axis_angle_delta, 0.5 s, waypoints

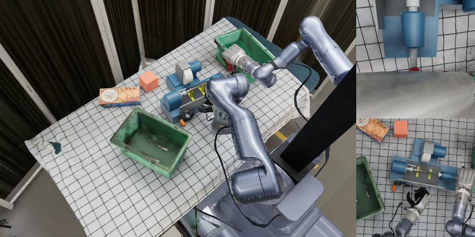R 482 -253 159, 9 -1 -100, 98 -17 9, 22, tips -12 95 116, -28 115 142, -27 72 89, -41 85 76, -54 84 63. L 414 -7 117, 52 50 -69, 26 -86 -43, 31, tips 1 97 115, 18 125 136, 22 85 85, 38 88 75, 62 88 84. Camera -26 490 1081, 41 -34 -85, -63 -77 0

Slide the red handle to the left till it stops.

right position: 0.2 1.7 -0.1; gripper: 0.7; ring: 0.0 0.0 0.0; little: 0.0 0.0 0.0
left position: -0.1 5.4 -3.9; rotation: 0.78 -0.16 -0.60 21.7; gripper: 3.8; thumb: 0.0 0.0 0.0; index: 0.0 0.0 0.0; middle: 0.0 0.0 0.0; ring: 0.0 0.0 0.0; little: 0.0 0.0 0.0
